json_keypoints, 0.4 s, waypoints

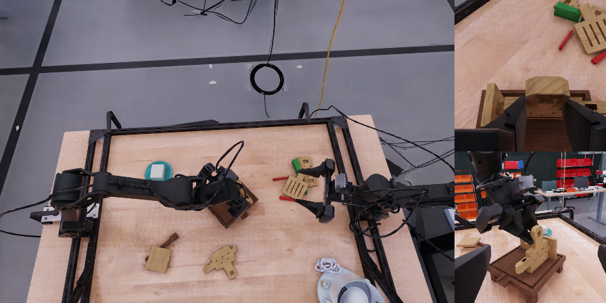R 44 -222 190, 24 97 -1, 97 -24 -5, 84. L 82 -35 121, 44 -56 -70, -78 -62 1, 28. Camera -231 -5 996, 44 -1 -90, -6 -100 -1
{"right": {"points": [14.6, -338.3, 191.3, -6.7, -209.2, 193.1, 94.3, -234.6, 187.6]}, "left": {"points": [29.9, 31.9, 205.6, 63.5, -50.1, 121.3, 101.1, -20.3, 121.0]}}

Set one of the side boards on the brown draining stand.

{"right": {"points": [14.7, -338.3, 191.2, -6.6, -209.2, 193.0, 94.4, -234.6, 187.5]}, "left": {"points": [38.2, 38.4, 203.1, 76.4, -39.8, 118.6, 105.0, -17.3, 118.5]}}
